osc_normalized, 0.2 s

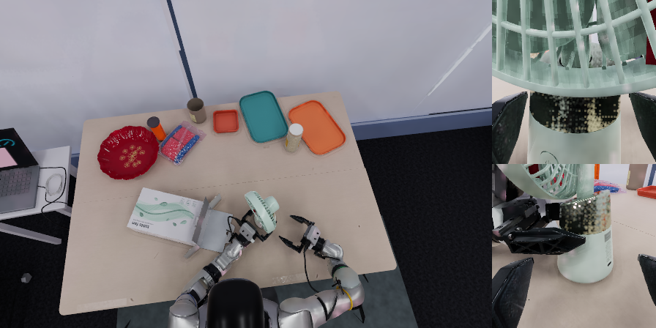R 270 -171 75, 54 84 -5, 84 -54 -1, 80. L 317 -99 70, 69 -72 10, -72 -69 1, 80. Camera 73 -32 1076, 41 0 -91, -4 -100 -1

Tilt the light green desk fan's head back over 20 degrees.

[0.000, 0.000, 0.000, 0.000, 0.000, 0.000, -1.00, -0.015, 0.008, -0.001, 0.000, 0.000, 0.000, -1.00]
